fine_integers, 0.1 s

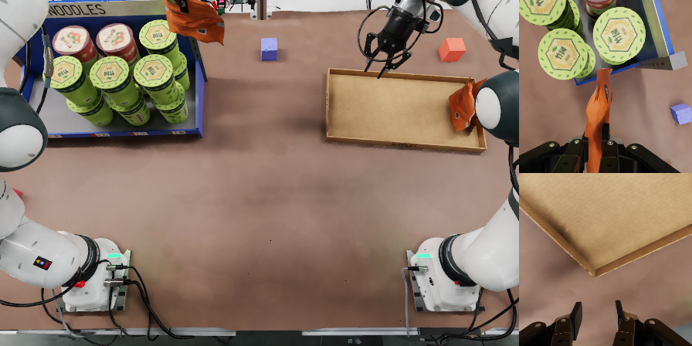R 532 -321 225, -46 32 -83, -60 -80 2, 41. L 538 192 466, 0 3 -100, 95 -32 -1, 15. Camera -91 13 1034, 35 1 -94, 0 -100 -1
53158,-32110,22463,-27043,9061,8454,4061,53778,19221,46636,-25317,-18174,-261,1493

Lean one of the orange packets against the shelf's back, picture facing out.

55645,-40278,21037,-28928,4158,9105,4002,53553,25967,49987,-26110,-17335,58,2
